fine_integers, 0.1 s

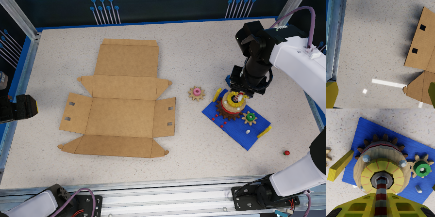R 309 -253 120, 2 -1 -100, -44 -90 0, 11. L 246 416 191, 34 6 -94, 18 -98 0, 92. Camera -1 6 696, 42 -1 -91, -5 -100 -1
30896,-25285,12042,30575,-7042,410,1062,24578,41568,19090,-30476,-2706,-5375,9249

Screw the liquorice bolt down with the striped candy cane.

30735,-25277,9342,27211,-15715,173,0,24567,41549,19062,-30490,-2684,-5365,9299
